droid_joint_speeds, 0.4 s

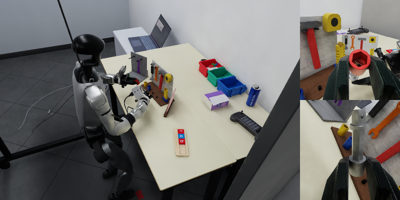R joints -23 -16 22 3 -15 -11 36, 310 39 77, 46 87 -17, 76 -28 59, 19. L joints 5 49 -21 -35 -41 -4 0, 269 77 145, 79 -61 7, -62 -79 4, 22. Camera -80 -961 913, 30 71 -64, 92 -39 0

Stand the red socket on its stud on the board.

[0.02, -0.08, -0.05, 0.00, 0.07, -0.05, 0.04, 1.00, -0.11, -0.03, -0.04, 0.07, 0.00, 0.11, 0.11, 1.00]
